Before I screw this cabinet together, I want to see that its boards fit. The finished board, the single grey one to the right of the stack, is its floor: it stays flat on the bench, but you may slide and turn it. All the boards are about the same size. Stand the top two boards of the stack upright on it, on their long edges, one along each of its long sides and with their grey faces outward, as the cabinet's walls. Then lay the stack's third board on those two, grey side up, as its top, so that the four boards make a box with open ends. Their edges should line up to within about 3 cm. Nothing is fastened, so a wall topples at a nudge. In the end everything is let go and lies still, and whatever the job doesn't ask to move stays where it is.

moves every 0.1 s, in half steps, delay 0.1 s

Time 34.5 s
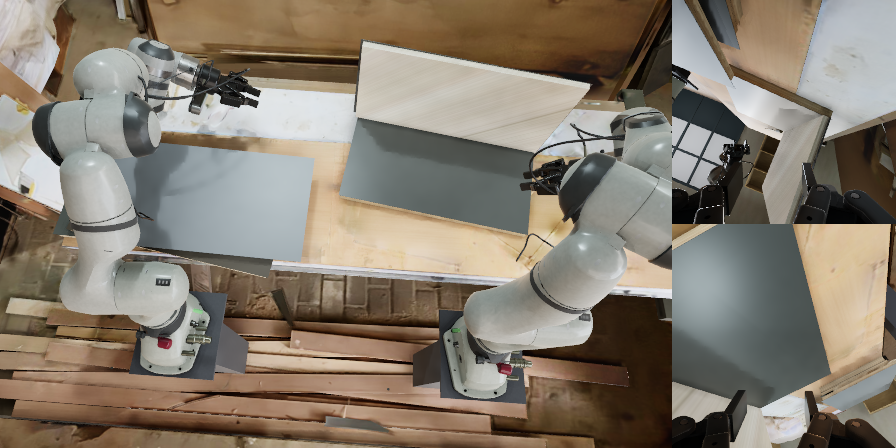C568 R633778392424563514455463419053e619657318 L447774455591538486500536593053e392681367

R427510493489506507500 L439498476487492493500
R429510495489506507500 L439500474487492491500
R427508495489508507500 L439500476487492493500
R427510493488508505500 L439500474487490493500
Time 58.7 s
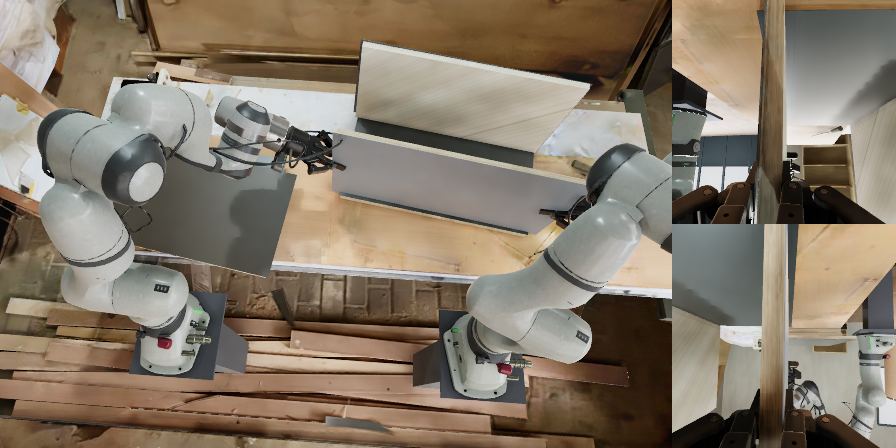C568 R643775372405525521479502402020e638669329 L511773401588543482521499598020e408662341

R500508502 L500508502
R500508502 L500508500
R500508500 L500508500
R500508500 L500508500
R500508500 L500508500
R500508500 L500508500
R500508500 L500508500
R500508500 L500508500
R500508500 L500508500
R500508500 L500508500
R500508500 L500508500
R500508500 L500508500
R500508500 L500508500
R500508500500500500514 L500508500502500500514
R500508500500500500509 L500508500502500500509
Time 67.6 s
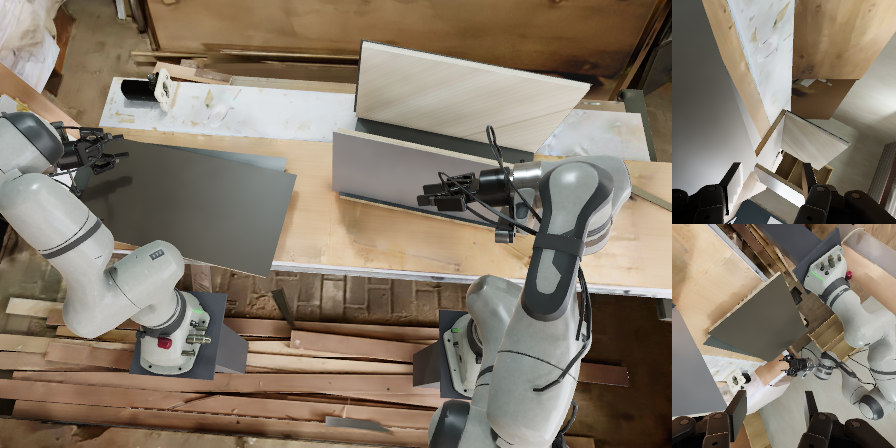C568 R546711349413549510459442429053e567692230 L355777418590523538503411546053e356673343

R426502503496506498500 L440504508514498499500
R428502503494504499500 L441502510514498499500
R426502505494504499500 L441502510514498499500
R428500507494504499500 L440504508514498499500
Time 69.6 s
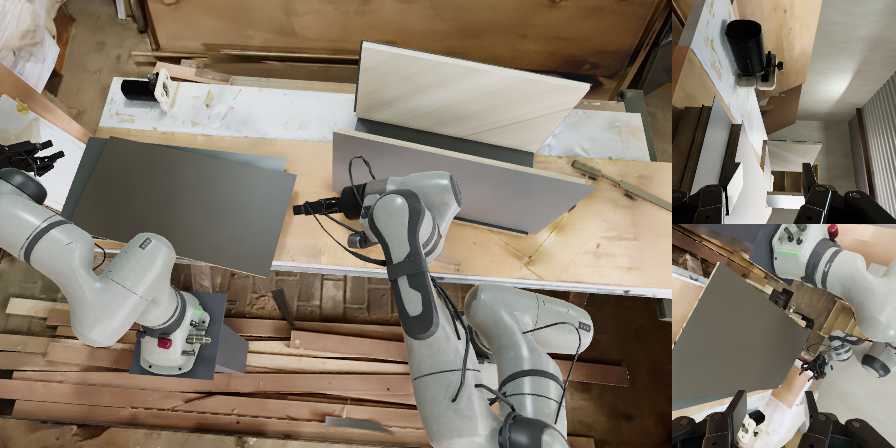C568 R482739351414550509450422462052e568693228 L299791422587498549497400501053e322726340

R479570512490508505500e491458533 L502556504
R481568510491506507500e496448541 L504556504
R483566510489506509500 L506558501
R487570511489506507500 L508558503
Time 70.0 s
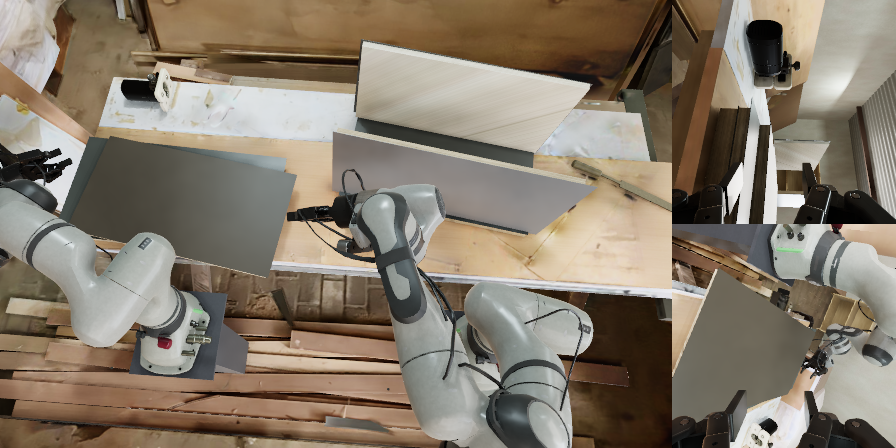C568 R479751352413548509452418470052e566688233 L300801422587498549497400501053e322736340

R485574512490506505500 L504536504
R481572508488506505500e469476549 L500510502
R483570512489506507500e469472557 L496494502
R485570513489506507500
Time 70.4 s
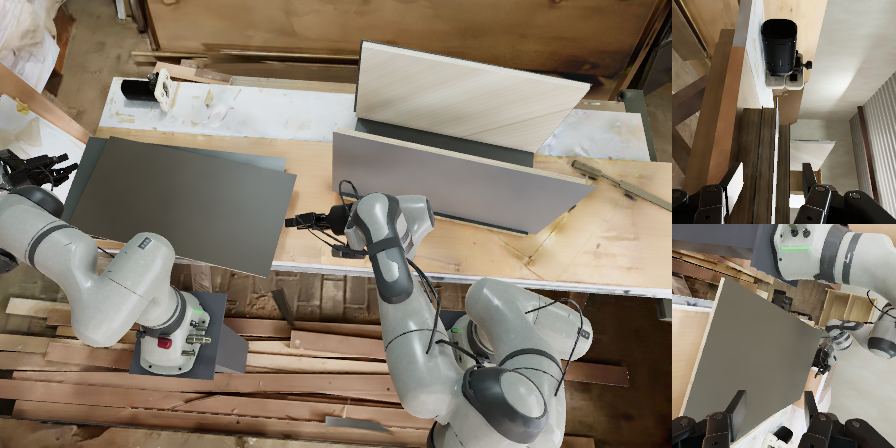C568 R476768353411545508455413480052e558685242 L301807422587498549498400500053e322742339

R485572512491508507500 L502504502
R485568508490506505500 L502504502
R488542503494504503500e479494536
R493530507494502503500e484486540
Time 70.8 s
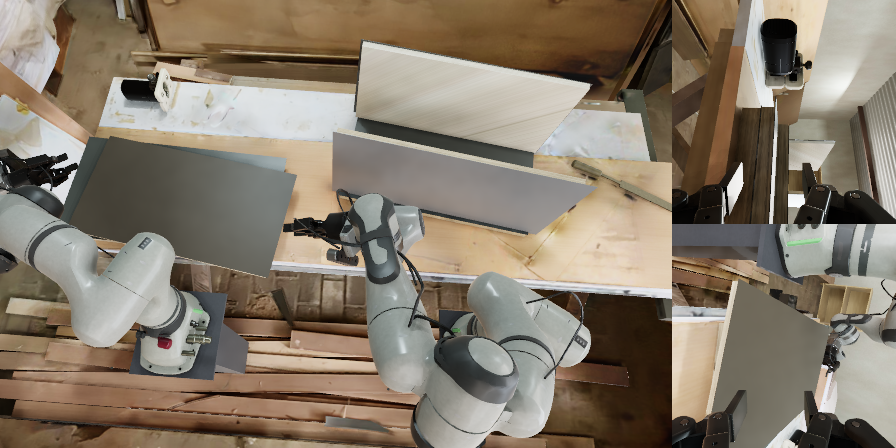C568 R473781355410543508457411488052e552684251 L301807422587498549497400501053e322742339

R493530507494504505500
R492538505496504502500
R492530503496502502500
R494520501e493492527
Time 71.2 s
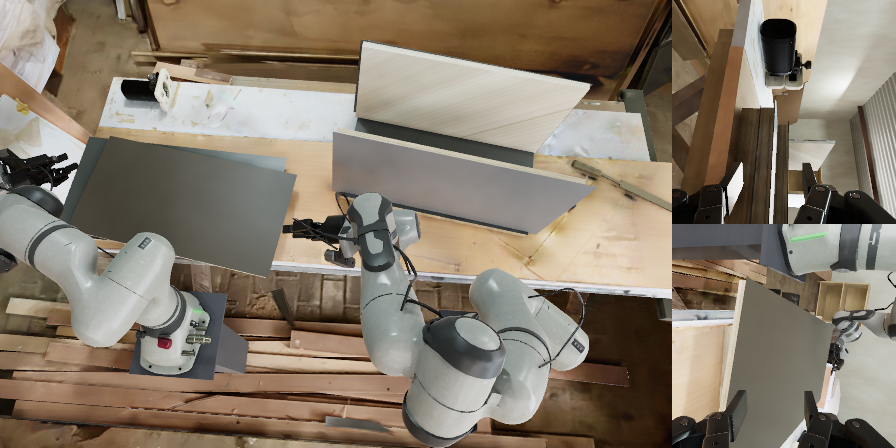C568 R472786355409541509458410492052e549683256 L301807422587498549497400500053e322742339

R498516504498502502500e495484535
R499516506498504502500
R496516504498502502500
R494520501498502500500
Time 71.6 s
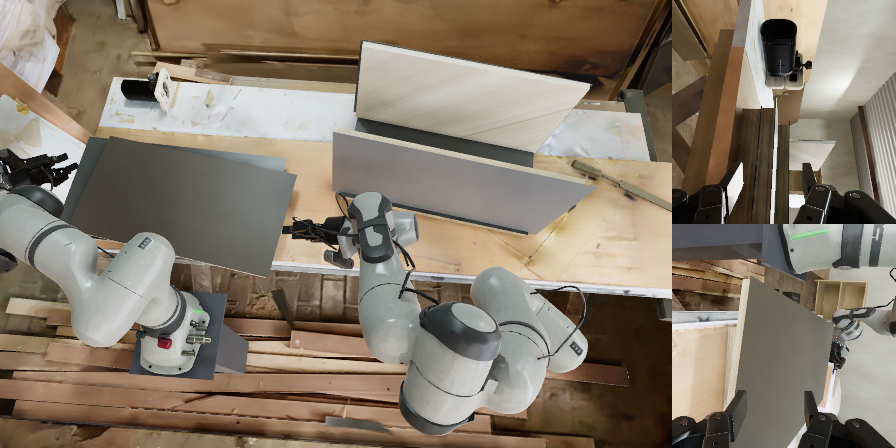C568 R471789356409540509459409494052e547682261 L301807422587498549497400500053e322742339

R496516502e494492525
R498508504e501486526
hold
hold
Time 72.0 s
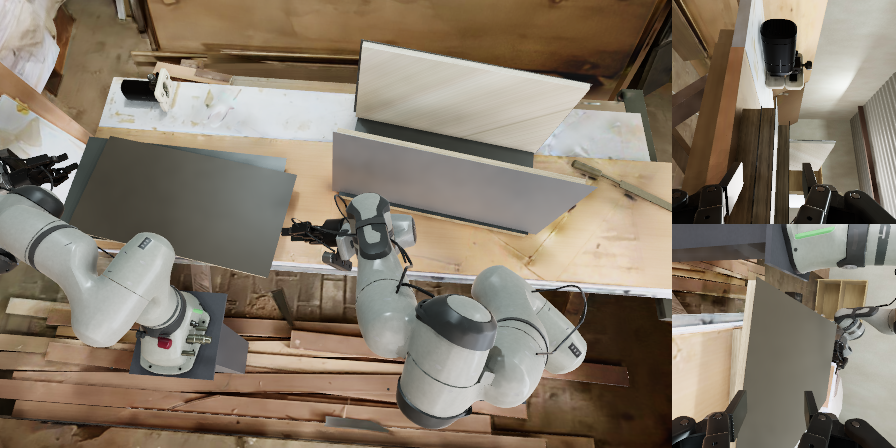C568 R471791356409540509460409495052e547681263 L301807422587498549497400500053e322742339

R500504498
hold
hold
hold
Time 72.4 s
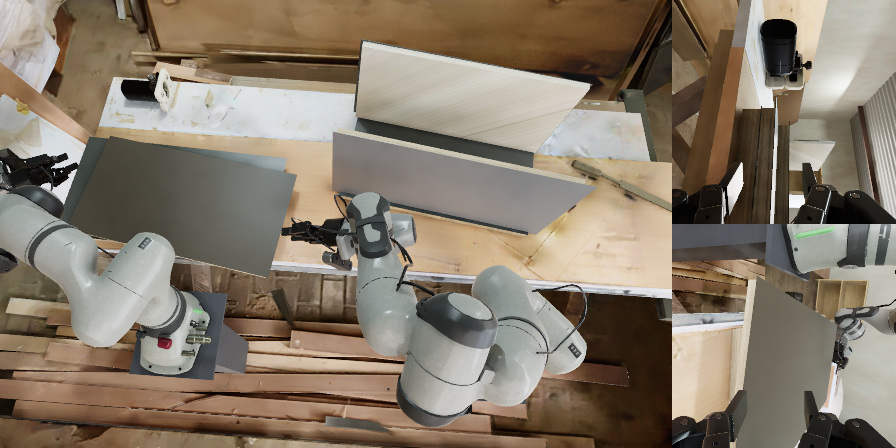C568 R471791356409540509459409495052e546682264 L301807422587498549497400500053e322742339

hold
R496526502494502503500
R492552505490504505500
R489570509491504507500
R489566511492504505500e461526558
R469540507e481504554
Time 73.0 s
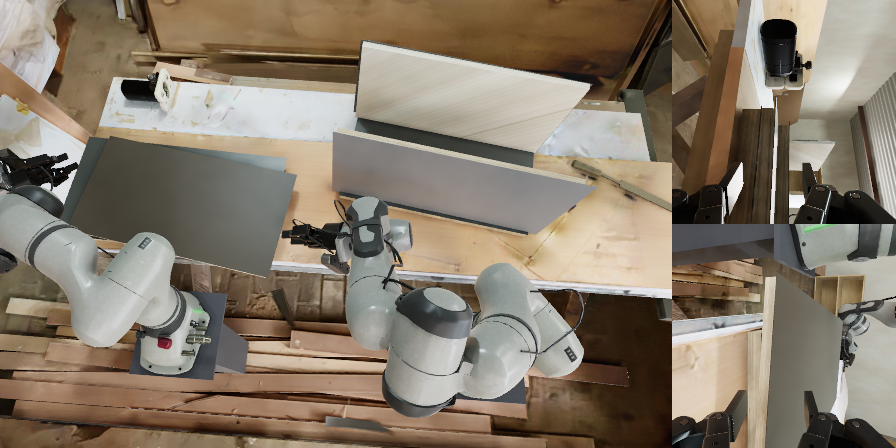C568 R470804357408538509462408502052e540687269 L301807422587498549497400500053e322742339

R455512510
R455502508
R478510496e500496520
R484508502e501492528
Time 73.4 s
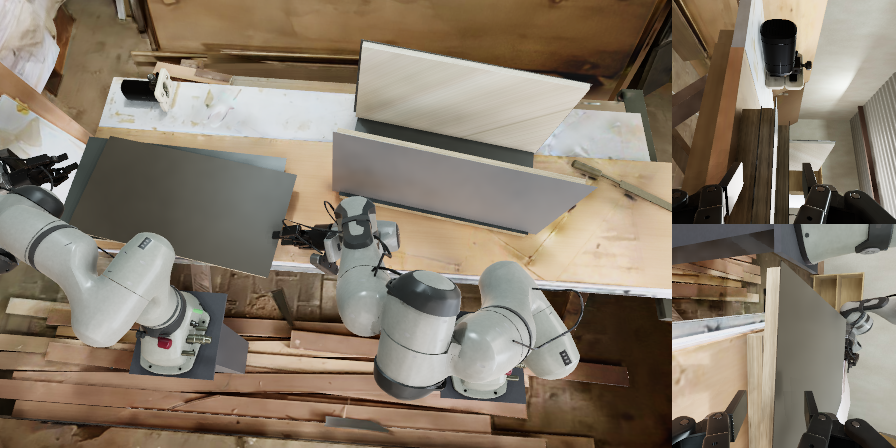C568 R462807357408538509462408503052e537688275 L301807422587498549497400500053e322742339

R481498508
R478500506
R482506498
R486506501e501492526
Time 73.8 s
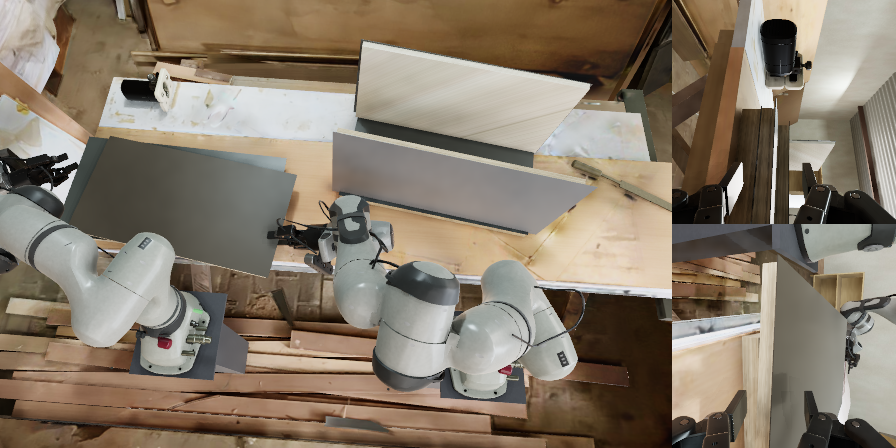C568 R458807358408538510462407502052e537688279 L301807422587498549497400500053e322742339

R486502503e503488534
R484498506
R486498505
R492504497
